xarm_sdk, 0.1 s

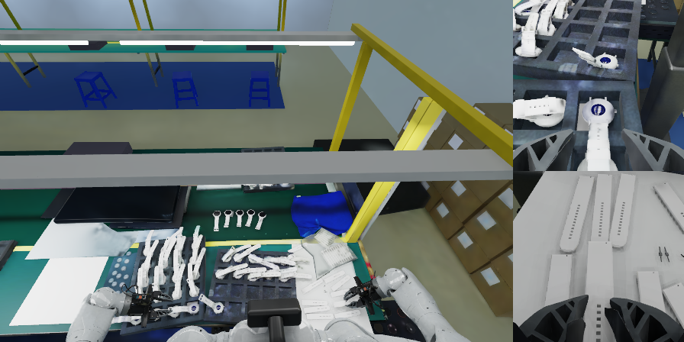R 214 -380 43, -8 64 -77, 99 13 0, 19. L 204 388 106, 9 -80 -60, -99 -12 0, 34. Camera -82 51 1178, 71 -3 -71, -3 -100 1
right.set_servo_cartesian([213.5, -379.7, 42.9, -179.7, -39.9, 97.1])
right.set_gripper_position(200)
left.set_servo_cartesian([204.5, 388.4, 105.8, 179.8, -53.2, -83.1])
left.set_gripper_position(362)

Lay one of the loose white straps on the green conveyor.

right.set_servo_cartesian([215.4, -379.6, 46.0, -180.3, -39.9, 97.2])
right.set_gripper_position(0)
left.set_servo_cartesian([204.5, 388.4, 105.8, 179.8, -53.2, -83.0])
left.set_gripper_position(363)
